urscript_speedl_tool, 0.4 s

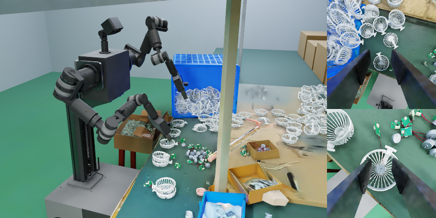R 26 792 1682, 44 87 23, 46 -1 -89, 34. L 140 629 1972, 42 90 12, 7 11 -99, 35. Camera 856, 0 34 94, 100 0 0

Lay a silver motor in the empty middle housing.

speedl(in_tool([0.021, 0.000, -0.026, 0.00, 0.00, 0.00]), a=5) # right
rq_move(158) # right
speedl(in_tool([0.000, 0.000, 0.000, 0.00, 0.00, 0.00]), a=5) # left
rq_move(158) # left
